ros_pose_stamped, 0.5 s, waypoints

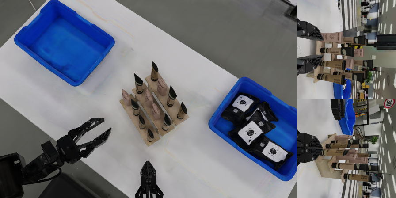R 363 -113 99, 76 61 -21, 62 -78 -1, 0. L 385 75 107, 94 -30 -16, -30 -95 0, 36. Camera 309 -149 1027, 24 17 -96, 58 -81 0
right_pose: {position: {x: 0.3630, y: -0.1134, z: 0.0986}, orientation: {x: -0.733, y: -0.254, z: -0.594, w: 0.210}}
right_gripper: {position: 0.0000}
left_pose: {position: {x: 0.3846, y: 0.0753, z: 0.1066}, orientation: {x: 0.753, y: -0.116, z: 0.640, w: 0.099}}
left_gripper: {position: 0.0359}

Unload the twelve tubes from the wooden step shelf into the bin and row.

right_pose: {position: {x: 0.3661, y: -0.1038, z: 0.0886}, orientation: {x: -0.734, y: -0.257, z: -0.592, w: 0.213}}
left_pose: {position: {x: 0.3872, y: 0.0648, z: 0.0966}, orientation: {x: 0.754, y: -0.119, z: 0.638, w: 0.100}}
left_gripper: {position: 0.0341}
